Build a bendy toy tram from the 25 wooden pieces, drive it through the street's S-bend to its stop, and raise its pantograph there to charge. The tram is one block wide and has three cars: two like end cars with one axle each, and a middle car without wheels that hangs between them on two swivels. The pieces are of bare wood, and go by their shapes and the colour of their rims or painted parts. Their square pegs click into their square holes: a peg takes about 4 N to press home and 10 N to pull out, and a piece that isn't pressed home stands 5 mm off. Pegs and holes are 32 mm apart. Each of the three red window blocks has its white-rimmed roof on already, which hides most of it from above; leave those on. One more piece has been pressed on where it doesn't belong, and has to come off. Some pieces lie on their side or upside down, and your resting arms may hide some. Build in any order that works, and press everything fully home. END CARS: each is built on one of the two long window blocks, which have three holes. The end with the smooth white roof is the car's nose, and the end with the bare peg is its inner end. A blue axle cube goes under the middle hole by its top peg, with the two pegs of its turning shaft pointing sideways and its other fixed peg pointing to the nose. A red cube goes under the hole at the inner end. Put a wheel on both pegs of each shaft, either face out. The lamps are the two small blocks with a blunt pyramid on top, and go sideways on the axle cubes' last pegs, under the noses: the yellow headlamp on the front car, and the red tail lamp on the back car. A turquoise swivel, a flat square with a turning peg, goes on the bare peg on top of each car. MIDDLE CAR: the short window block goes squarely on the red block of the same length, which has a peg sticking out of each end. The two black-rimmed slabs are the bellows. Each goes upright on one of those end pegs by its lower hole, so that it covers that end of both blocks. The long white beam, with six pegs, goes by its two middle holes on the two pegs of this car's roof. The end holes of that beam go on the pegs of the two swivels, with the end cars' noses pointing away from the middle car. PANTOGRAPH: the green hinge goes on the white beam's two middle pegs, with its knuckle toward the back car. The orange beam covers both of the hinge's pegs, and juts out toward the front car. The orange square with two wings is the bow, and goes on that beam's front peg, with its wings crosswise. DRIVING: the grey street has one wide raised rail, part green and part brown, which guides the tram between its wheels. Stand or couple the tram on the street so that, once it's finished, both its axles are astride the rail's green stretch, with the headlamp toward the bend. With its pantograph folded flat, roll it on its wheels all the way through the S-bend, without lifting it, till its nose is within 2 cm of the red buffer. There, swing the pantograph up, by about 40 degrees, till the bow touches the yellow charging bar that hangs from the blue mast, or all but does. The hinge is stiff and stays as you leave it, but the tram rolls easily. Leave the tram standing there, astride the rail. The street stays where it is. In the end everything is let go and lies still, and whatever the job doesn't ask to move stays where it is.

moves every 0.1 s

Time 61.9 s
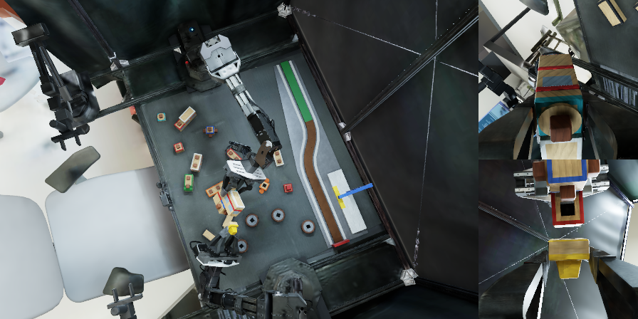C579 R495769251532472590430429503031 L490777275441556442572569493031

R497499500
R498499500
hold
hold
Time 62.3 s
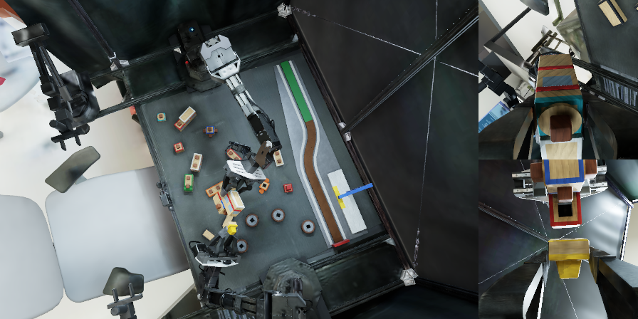C579 R495769252532472590430429503031 L490777275441556442572569493031

hold
R499500502500500499490
R499501504500501498490
R499502506499501498490
R499502506499501498490
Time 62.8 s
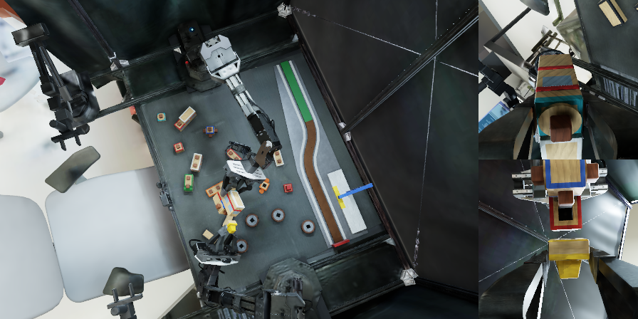C579 R494769253533471590428430504031 L490777275441556442572569493031

R499502507
R499502508
R499502506
R499501506
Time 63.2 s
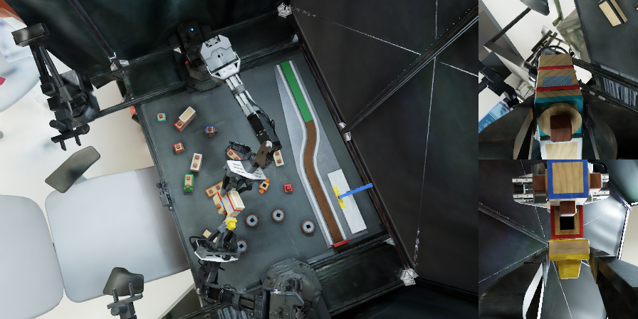C579 R494769255533472590428431504031 L490777275441556442572569493031

R498502507
R499501505
R499502505
R498501506
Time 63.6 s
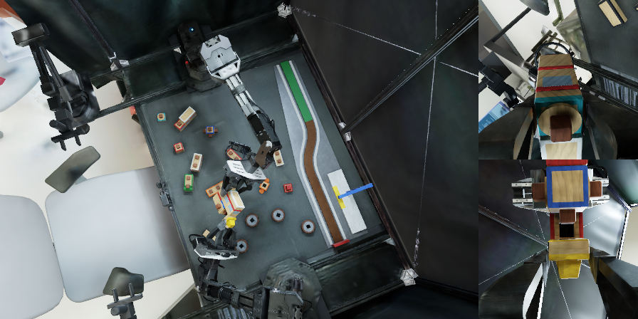C579 R494770257533472590428431504031 L490777275441556442572569493031

R498502506
R499502506
R499502504
R499502504
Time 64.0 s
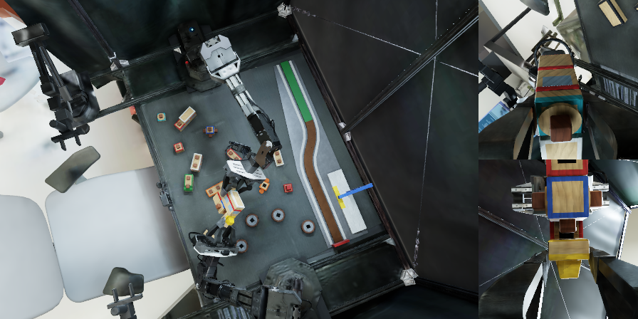C579 R493771259532472590427432505031 L490777275441556442572569493031

R500501503
R499501502
hold
R500501502
R500501502
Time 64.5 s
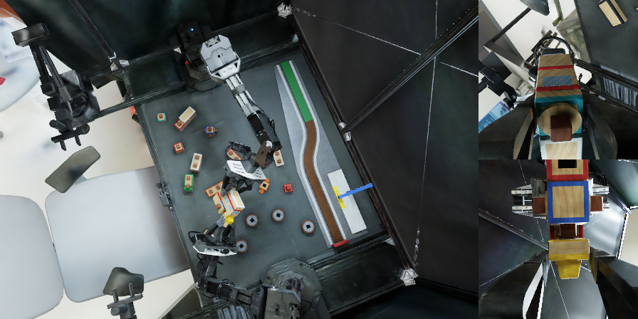C579 R493771259532472590427432505031 L490777275441556442572569493031

hold
R500501502
R500501502
R499501503
R499501503
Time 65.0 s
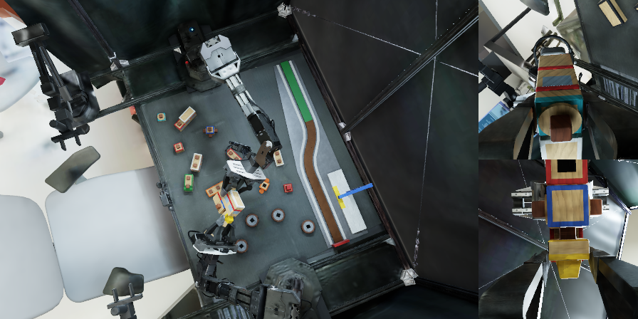C579 R493771260532472590427431504031 L490777275441556442572569493031

R499502502
hold
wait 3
R499501502 L501498498499499500490
R498502504 L502495497498498501490
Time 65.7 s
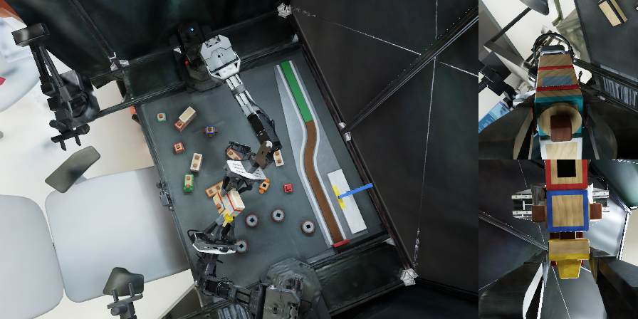C579 R492772261532472590428431504031 L490777275441556442572569493031

R498503506 L503494497498498502490
R498503506 L505492496497497502490
R498503506499499500490 L506491495496496502490
R499504506 L506489495496496502490
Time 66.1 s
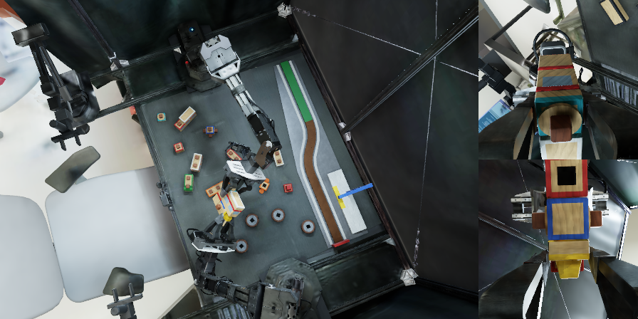C579 R492772261532471590428431504031 L490777274441555441571570493031

R498505507 L508486494495496503490
R500500500500500500490 L500500500500500500490
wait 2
L502498500
R501500498 L502498500
R502498496 L502499500
R502498496 L501498500
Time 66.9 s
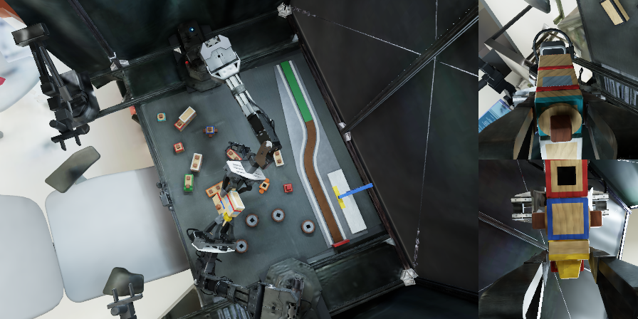C579 R492772261532471590428431504031 L490777274441555441571570493031

R501498496
R501499497
R501498497
R501498497
R501498497
R501499498
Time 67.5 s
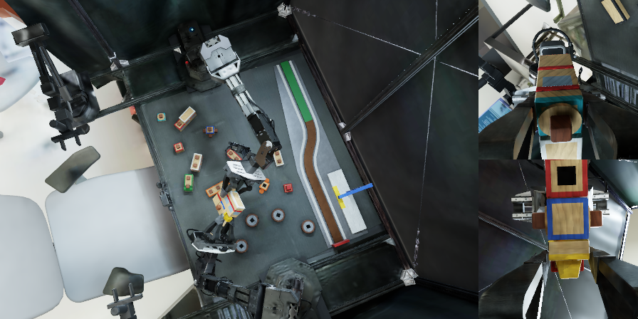C579 R492771261533472590428430504031 L490776274441555441571570493031

R501499498
R502500498
hold
hold
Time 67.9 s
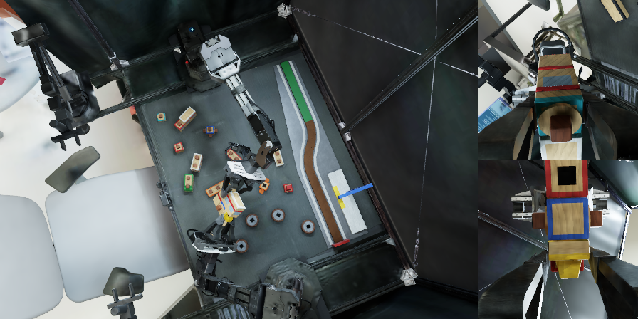C579 R492771261532472590428431504031 L490776274441555440571570494031

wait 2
R500500499500500500517
R500500499500500500517
R500500499500500500514
hold
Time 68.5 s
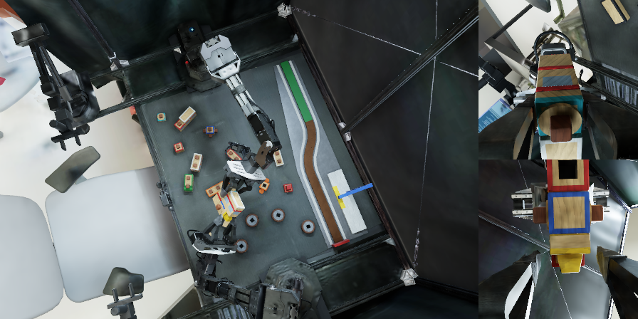C579 R492771260533471590428431504046 L490776274441555441571570493031

hold
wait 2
R495504491
R490507480500499501500
R495512481497502502500 L492494506499502496490
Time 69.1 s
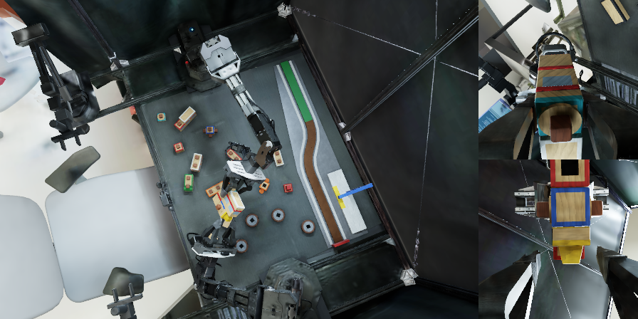C579 R491773257533472590428431505046 L490776275441555441572569493031

R502515487495505503500 L483489512498504493490
R521523502488514506500 L471485524497509487490
R535531511482520509500 L461486533497512483490
R550541516475527516517 L462489535498513483490
